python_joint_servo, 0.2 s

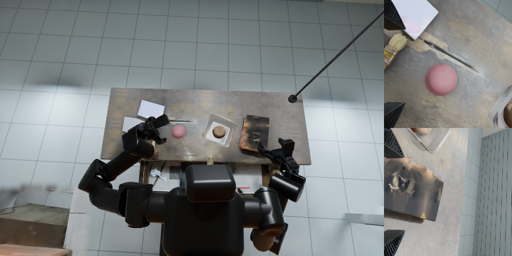R joints 22 -8 -30 -152 11 69 53, 365 -346 141, 77 19 -61, 23 -97 -2, 103. L joints -14 53 -23 -142 -16 82 -65, 395 227 105, 32 -27 -91, -86 -49 -16, 103. Camera 16 49 1312, 32 1 -95, 5 -100 1
right.servo_j([0.389, -0.134, -0.526, -2.650, 0.184, 1.201, 0.931])
right.gripper.move(0.103)
left.servo_j([-0.248, 0.922, -0.410, -2.471, -0.273, 1.431, -1.138])
left.gripper.move(0.103)

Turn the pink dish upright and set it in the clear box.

left.servo_j([-0.519, 0.946, -0.706, -2.391, -0.342, 1.415, -1.250])
